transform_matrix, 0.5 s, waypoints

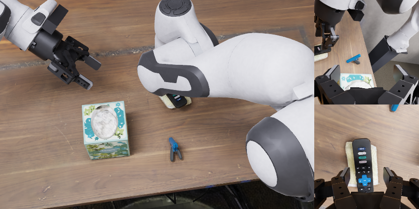R 576 -60 109, 0 0 -100, -33 94 -1, 54. L 532 140 270, -49 -72 -50, -84 23 50, 85. Camera 11 68 1133, 44 -7 -90, -15 -99 0
right matrix: -0.944 -0.329 0.003 0.576 -0.329 0.944 -0.004 -0.060 -0.001 -0.005 -1.000 0.109; gripper: 0.054
left matrix: 0.243 -0.839 -0.487 0.532 -0.659 0.226 -0.717 0.140 0.712 0.495 -0.499 0.270; gripper: 0.085

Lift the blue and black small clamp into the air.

right matrix: -0.996 -0.090 -0.001 0.405 -0.090 0.996 -0.006 -0.041 0.001 -0.006 -1.000 0.118
left matrix: 0.242 -0.839 -0.487 0.532 -0.660 0.226 -0.717 0.140 0.712 0.495 -0.499 0.270
